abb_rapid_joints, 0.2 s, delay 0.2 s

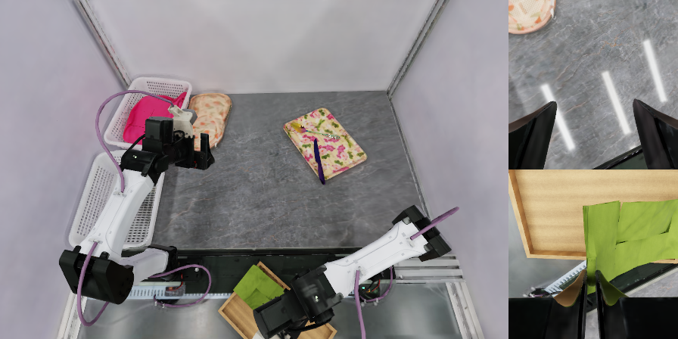R joints 116 85 72 -64 -8 -22, -132 -60 136, -24 16 -96, 64 76 -4, 9. L joints -12 67 64 -42 13 -4, 297 197 212, 63 -38 -68, -32 -92 21, 85. Camera -158 11 940, 49 2 -87, -1 -100 -3
T_ROB_R: MoveAbsJ [116.0,84.9,72.5,-63.7,-8.4,-22.4], vmax, fine, tool0;
T_ROB_R: g_MoveTo 8.5;
T_ROB_L: MoveAbsJ [-12.2,67.4,64.5,-41.5,13.0,-3.8], vmax, fine, tool0;
T_ROB_L: g_MoveTo 85.4;

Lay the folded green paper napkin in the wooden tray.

T_ROB_R: MoveAbsJ [126.2,82.7,57.5,-46.9,-4.6,-11.2], vmax, fine, tool0;
T_ROB_R: g_MoveTo 0.0;
